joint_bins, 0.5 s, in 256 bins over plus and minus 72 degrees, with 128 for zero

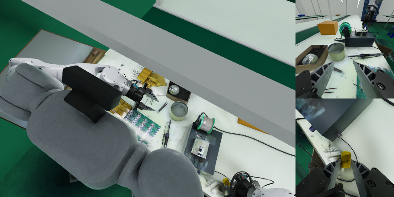R joints -24 28 -18 -107 26 9 47, 143 -472 52, 11 20 -97, 80 -59 -3, 25. L joints 77 -33 -35 -120 -31 15 -23, 270 -27 95, 18 -86 -48, -98 -21 0, 49. Camera 3 -156 820, 35 22 -91, 53 -85 0

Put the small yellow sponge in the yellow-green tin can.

140 152 129 113 175 132 142 40 128 128 128 128 128 128 128 154
